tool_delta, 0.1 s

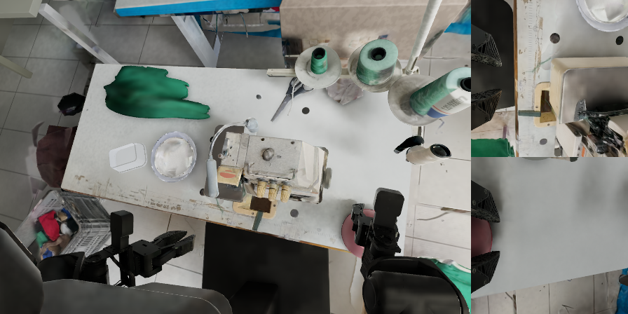R 164 825 17, 17 89 42, 96 -6 -26, 41. L -327 715 -56, 39 87 30, 92 -34 -21, 31. Camera 858, -26 94 21, 97 26 0

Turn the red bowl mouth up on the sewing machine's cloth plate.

R490502496501499501499 L500500500500500500501
